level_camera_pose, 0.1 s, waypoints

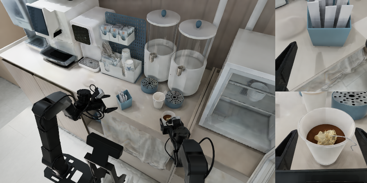R 165 810 541, -14 18 97, 99 0 14, 87. L -159 803 658, 81 34 47, 51 -1 -86, 100. Camera 880, -1 73 68, 100 1 0
R541702385486518597599500514087 L460701415581534547551499414100

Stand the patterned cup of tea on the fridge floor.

R541703388486518597599501514078 L458700413581535548551500414101
